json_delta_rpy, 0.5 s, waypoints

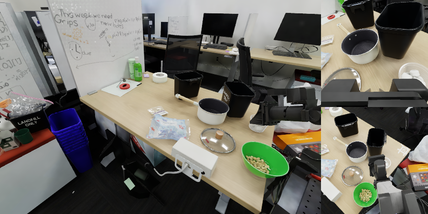R 386 -166 106, 81 -21 -54, -34 -93 -14, 18. Camera 259 507 532, 64 -53 -55, -63 -78 1

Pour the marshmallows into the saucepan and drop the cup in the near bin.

{"arm": {"position": {"x": -33.1, "y": -49.2, "z": 4.6}, "rotation": {"roll": 5.4, "pitch": -3.3, "yaw": -4.8}}}
